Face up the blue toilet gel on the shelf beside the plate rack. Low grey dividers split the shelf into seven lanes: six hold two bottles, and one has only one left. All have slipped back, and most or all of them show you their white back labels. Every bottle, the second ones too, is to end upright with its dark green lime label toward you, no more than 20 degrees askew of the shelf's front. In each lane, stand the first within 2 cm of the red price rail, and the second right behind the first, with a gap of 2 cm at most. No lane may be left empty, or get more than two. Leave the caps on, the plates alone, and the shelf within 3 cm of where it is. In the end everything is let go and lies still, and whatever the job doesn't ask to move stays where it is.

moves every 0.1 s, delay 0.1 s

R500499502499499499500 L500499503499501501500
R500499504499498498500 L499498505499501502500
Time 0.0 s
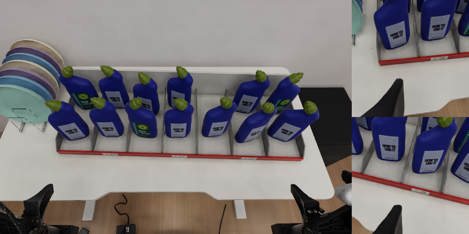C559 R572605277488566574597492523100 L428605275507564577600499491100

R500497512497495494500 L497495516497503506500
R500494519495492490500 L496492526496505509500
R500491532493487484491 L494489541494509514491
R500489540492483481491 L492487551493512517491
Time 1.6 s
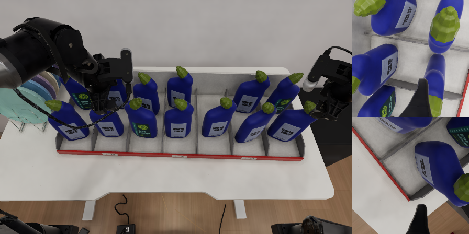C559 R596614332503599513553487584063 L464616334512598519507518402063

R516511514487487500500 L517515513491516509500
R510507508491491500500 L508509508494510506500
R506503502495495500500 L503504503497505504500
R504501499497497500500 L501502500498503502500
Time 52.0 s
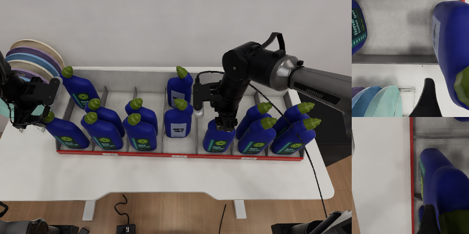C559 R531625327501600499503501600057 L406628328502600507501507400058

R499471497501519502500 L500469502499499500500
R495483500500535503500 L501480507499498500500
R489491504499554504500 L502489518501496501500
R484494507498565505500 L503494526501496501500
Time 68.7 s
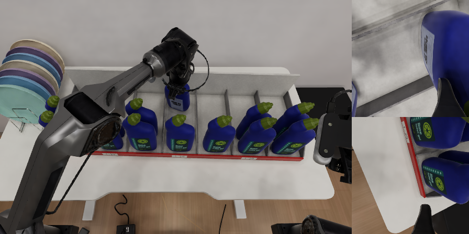C559 R581606298501594534526467591060 L504640360501597523532478592034

L507480475496501495490
L507480484498500495490
L506481493501500495490
L504481502503500496490
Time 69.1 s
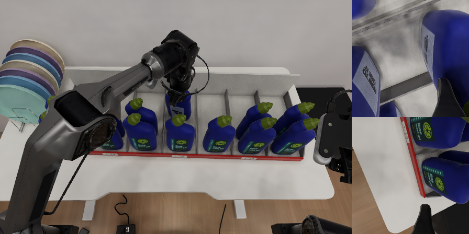C559 R581606298501594534526467591060 L505639352502599515532485594035

L503481505504500496490
L503481507505500496490
L503481507505500496490
L503483507504500497490
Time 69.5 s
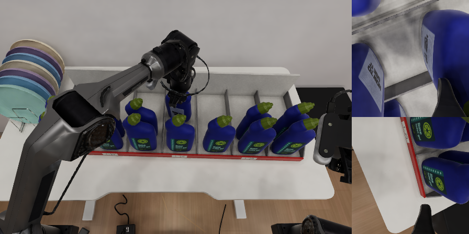C559 R581606298501594534526467591060 L505638352503599515532485594035

L503486506504500497490
L503491505503500498490
L501495503
L501499502
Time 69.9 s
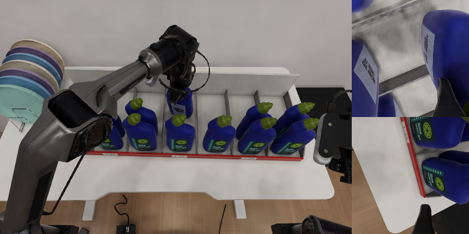C559 R581606298501594534526467591060 L505635353505598518531482593035

hold
hold
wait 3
L500501500500506502490
L500502498500512503490
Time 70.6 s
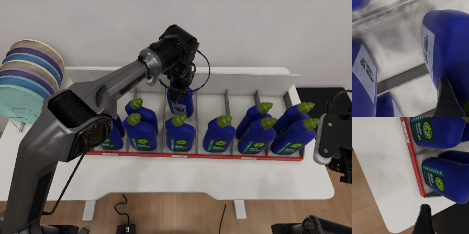C559 R581606298501594534526467591060 L506635353505598518532481593034

L500503493501531507490
L500505489500546511490
L500504483500559513490
L500503479499565513490
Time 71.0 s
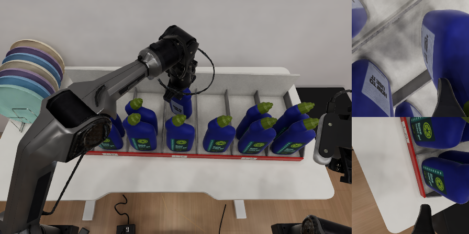C559 R581606298501594534526467591060 L505635352505598518568484571034

L499503475498567512490
L499503475498568511490
L498503477499568509490
L497504480499568508490
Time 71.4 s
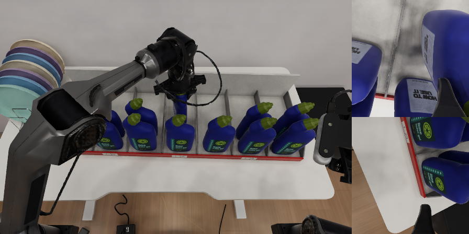C559 R581606298501594534526467591060 L504635345505599512600494505034

L497503483499568507490
L497503485500568505490
L494503486500568504490
L493503485500567504490
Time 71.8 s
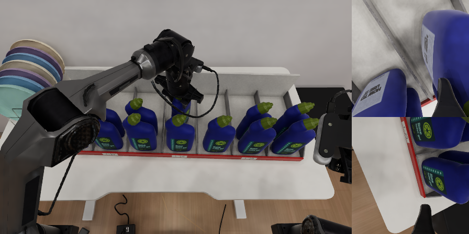C559 R581606298501594534526467591060 L503635341507600507575499434034

L494503487501565503490
L495503487502563502490
L496505488500548501490
L497507490498534500490
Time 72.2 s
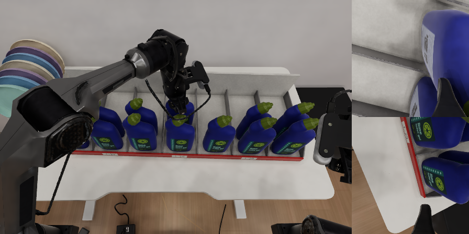C559 R581606298501594534526467591060 L500635339509600503515502401034

L499510492497517501490
L500513493496508501490
L501513493496502501490
L500512493496501501490
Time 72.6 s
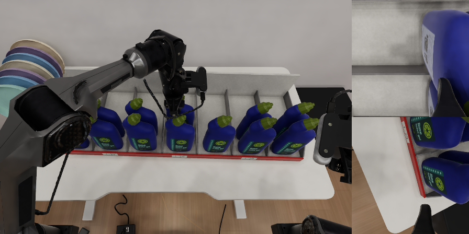C559 R581606298501594534526467591060 L500636339510600502501502400034

L500511493496501501490
L500509493496501501490
L500509493496501501490
L500509493496500501490
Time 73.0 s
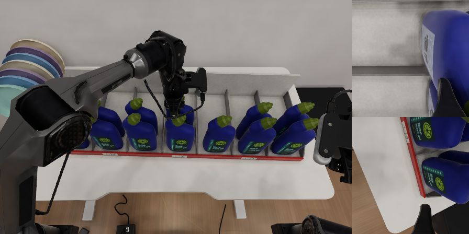C559 R581606298501594534526467591060 L500637339509600502501502400034

L500508493496500501490
L500506494497500501490
L500503496
L500500497
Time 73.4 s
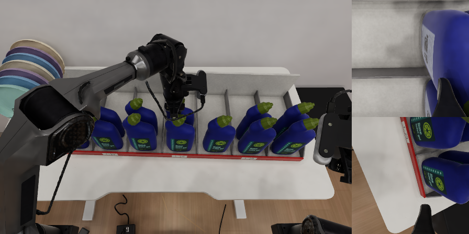C559 R581606298501594534526467591060 L500639338509600500501500400034

hold
hold
hold
hold
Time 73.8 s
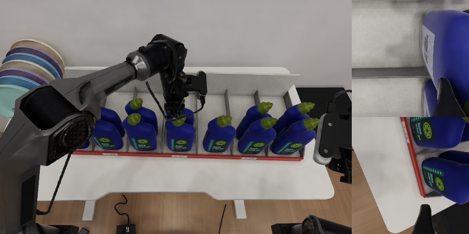C559 R581606298501594534526467591060 L500639337509600499501499400034

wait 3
L501502500499500500490
L501505500
L501504500499500500514
L501503500499500500510
L500501501500500500508
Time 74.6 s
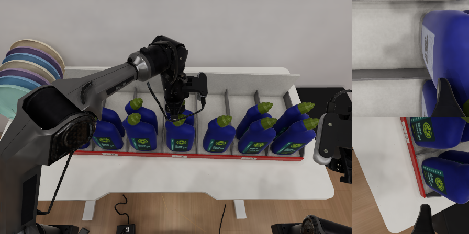C559 R581606298501594534526467591060 L501638337510600499501499400044

L498505499
L496510497498500503500
L496512497497500503500
L496504497499500502500
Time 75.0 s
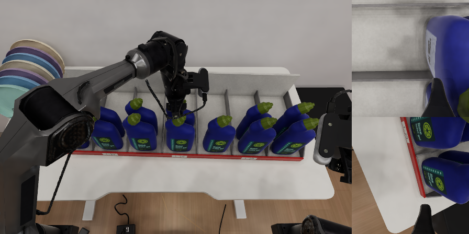C559 R581606298501594534526467591060 L502637338511599500501500400044

L495497496500500500500
L496478497503500497508
L497460499507500494508
L498453499508500493512
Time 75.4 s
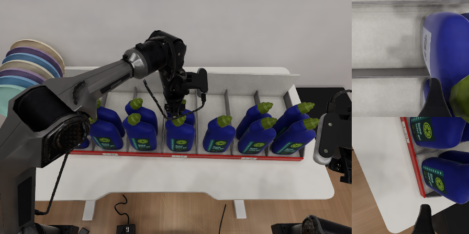C559 R581606298501594534526467591060 L501631337513599502501502400051

L497455499508500494509
L486471493504498498500
L474484486501496502500
L453492477500494507500
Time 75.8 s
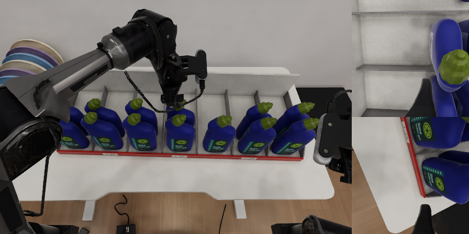C559 R581606298501594534526467591060 L499618335519598509502509400060

L436494472499492510500
L423494470502490511500
L416492469504490510500
L414493467508490507500
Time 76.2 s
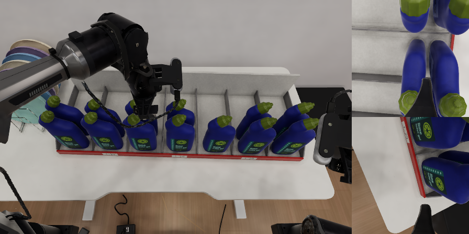C559 R581606298501594534526467591060 L477615322508599509509508401060

L415493467511491504500
L416494468513491502500
L416495468514491502500
L417496468513492502500
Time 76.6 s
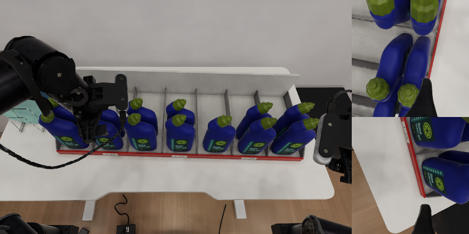C559 R581606298501594534526467591060 L449611310504598521520520404060

L418497467513493503500
L427497471511494502500
L437498473510495502500
L459500482506497500500
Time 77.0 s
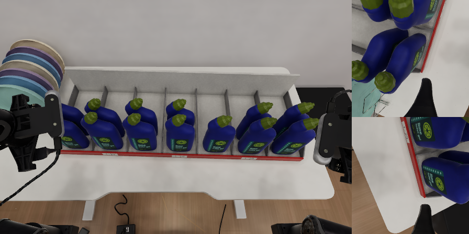C559 R581606298501594534526467591060 L423609299500594535529533410060

L475501488504499500500
L490502494
L496503497
L499504498
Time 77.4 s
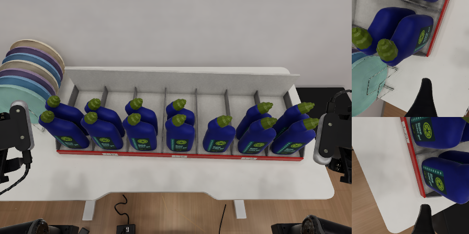C559 R581606298501594534526467591060 L417608297500592540528538412060

L500504498
L500504498
L499504498
L499503499
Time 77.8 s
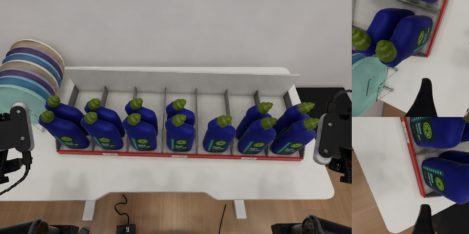C559 R581606298501594534526467591060 L417609296500592539528538412060

L500502499
hold
hold
hold
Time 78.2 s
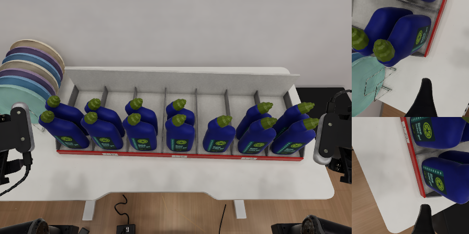C559 R581606298501594534526467591060 L417609296500592539529537412060

hold
hold
hold
hold
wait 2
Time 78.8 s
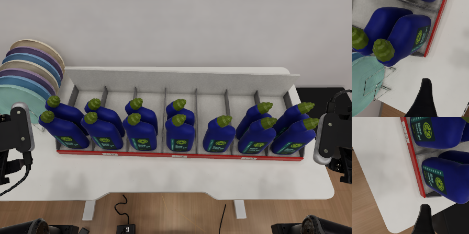C559 R581606298501594534526467591060 L417609296500592539530537412060

hold
hold
hold
hold
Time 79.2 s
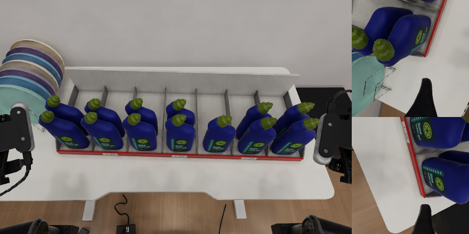C559 R581606298501594534526467591060 L417609296500592539530537412060

hold
hold
hold
hold
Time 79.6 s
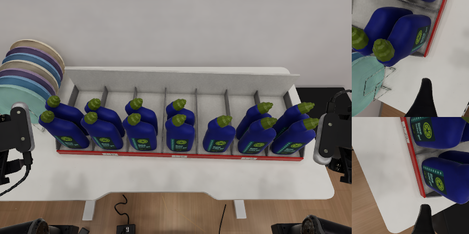C559 R581606298501594534526467591060 L417609296500592539530537412060

done
